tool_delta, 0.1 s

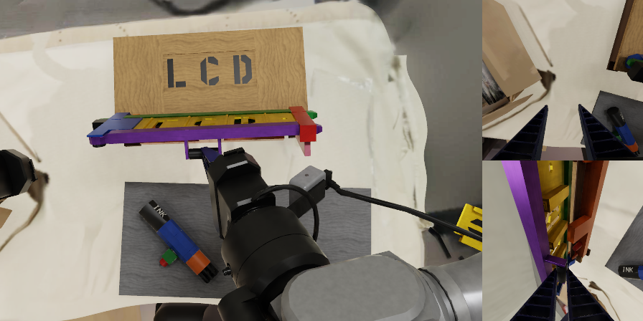R -29 567 60, -31 70 64, 7 69 -72, 15. L -299 606 38, -5 98 20, 97 0 26, 44. Camera 749, 3 100 10, 100 -3 0

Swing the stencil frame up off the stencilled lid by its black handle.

R500505499501500500485 L500500500500500500501
